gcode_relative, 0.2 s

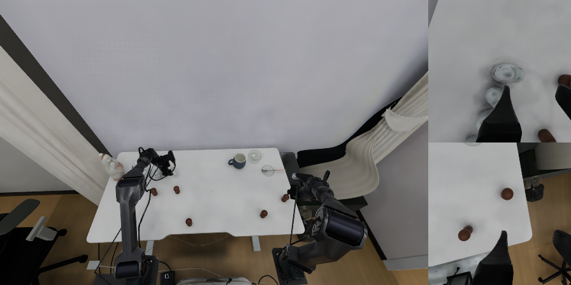R 261 -436 210, 18 -11 -98, -23 -97 7, 63. L 509 259 102, 11 -32 -94, -93 -38 2, 63. Camera -54 11 1057, 63 -3 -78, -5 -100 1

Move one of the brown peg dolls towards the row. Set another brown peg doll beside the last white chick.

T1 G91 G1 X13.7 Y-3.9 Z-21.6 A2.1 B3.0 C-3.7 S61.9
T2 G91 G1 X-24.9 Y-6.5 Z10.9 A-0.3 B0.1 C4.7 S61.7
